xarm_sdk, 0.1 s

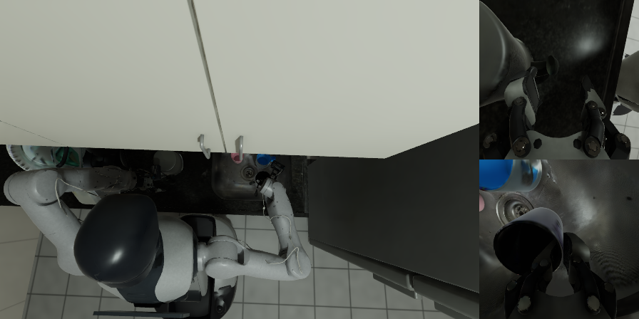R 326 -455 114, 27 -4 -96, -44 -89 -8, 7. L 283 86 236, 4 -67 -74, -97 -21 14, 57. Camera 158 -301 1424, 22 1 -98, 4 -100 0
right.set_servo_cartesian([326.0, -454.6, 114.0, -174.9, -15.3, -27.7])
right.set_gripper_position(49)
left.set_servo_cartesian([282.5, 86.5, 236.0, 169.5, -41.3, -71.0])
left.set_gripper_position(402)

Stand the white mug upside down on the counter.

right.set_servo_cartesian([305.9, -431.8, 157.5, -165.4, -16.0, -29.7])
right.set_gripper_position(0)
left.set_servo_cartesian([273.2, 97.9, 278.9, 164.9, -41.1, -66.5])
left.set_gripper_position(697)
